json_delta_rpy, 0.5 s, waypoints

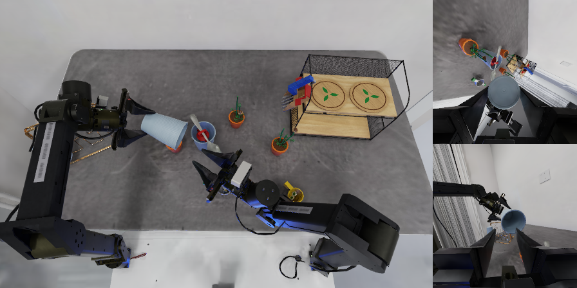R 241 51 244, 52 82 24, 85 -48 -22, 39. L 339 200 261, 28 -77 -57, 56 -35 75, 62. Camera -7 2 887, 41 1 -91, 1 -100 -1

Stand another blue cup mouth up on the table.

{"right": {"position": {"x": 0.0, "y": 0.0, "z": 0.1}, "rotation": {"roll": 0.1, "pitch": -0.1, "yaw": 0.0}, "grip": 0.42}, "left": {"position": {"x": -0.6, "y": -24.2, "z": -0.6}, "rotation": {"roll": -5.9, "pitch": 2.4, "yaw": -0.2}, "grip": 0.22}}
